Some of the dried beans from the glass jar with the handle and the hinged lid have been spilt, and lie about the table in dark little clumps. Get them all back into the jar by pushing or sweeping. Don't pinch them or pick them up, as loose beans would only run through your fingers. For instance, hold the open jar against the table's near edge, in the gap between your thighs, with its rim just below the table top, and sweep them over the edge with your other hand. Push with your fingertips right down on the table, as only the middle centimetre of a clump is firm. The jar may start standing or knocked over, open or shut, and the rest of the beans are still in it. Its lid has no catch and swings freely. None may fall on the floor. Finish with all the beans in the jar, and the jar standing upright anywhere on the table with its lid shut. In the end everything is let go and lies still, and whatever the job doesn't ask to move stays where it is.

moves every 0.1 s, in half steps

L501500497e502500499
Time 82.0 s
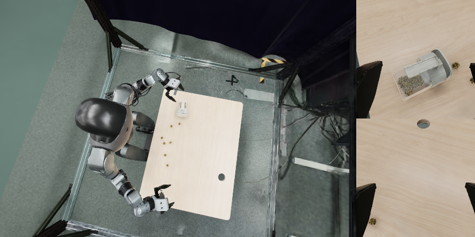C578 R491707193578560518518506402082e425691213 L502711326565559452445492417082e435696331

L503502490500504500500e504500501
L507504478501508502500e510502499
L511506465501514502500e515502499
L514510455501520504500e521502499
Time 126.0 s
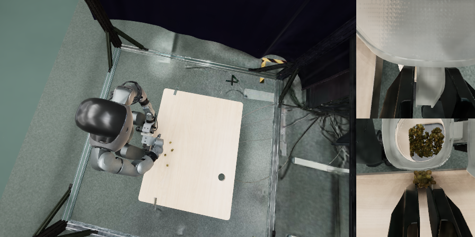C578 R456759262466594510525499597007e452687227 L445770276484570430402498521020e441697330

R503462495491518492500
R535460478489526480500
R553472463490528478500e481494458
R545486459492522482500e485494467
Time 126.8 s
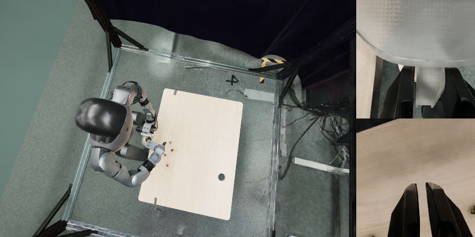C578 R468753248486599505550503587007e448684215 L445770276484570430402498521020e441697330

R556496447491520480500
R553496446489520480500
R558470442488522479500
R565444429485528475500
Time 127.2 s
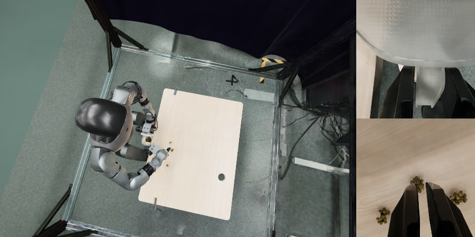C578 R477750239497600501560501580007e448682212 L445770276484570430402498521020e441697330

R548450450489520480500
R526472483496510489500
R510492499
R507496496
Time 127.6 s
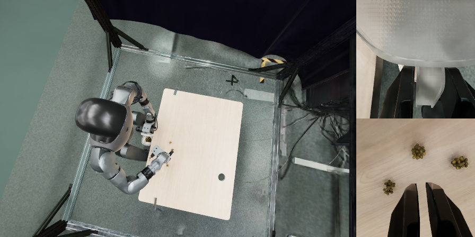C578 R481746236503600498565499576007e447680209 L445770276484570430402498521020e441697330

R504498494
R504498494
R504498494
R503498495
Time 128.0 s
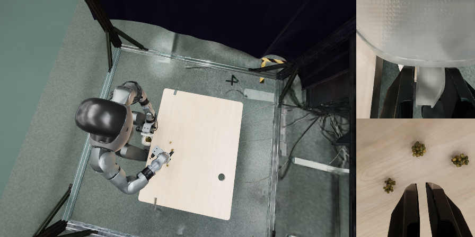C578 R481746235504600498565499576007e447680209 L445770276484570430402498521020e441697330

hold
hold
hold
hold
R503530497
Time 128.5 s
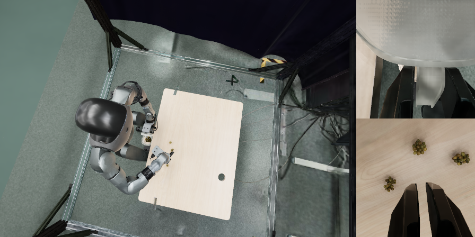C578 R482746235504600498565499576007e447680210 L445770276484570430402498521020e441697330

R507560496500502500500
R505568490
R500558487496504501500
R499548490496506501500
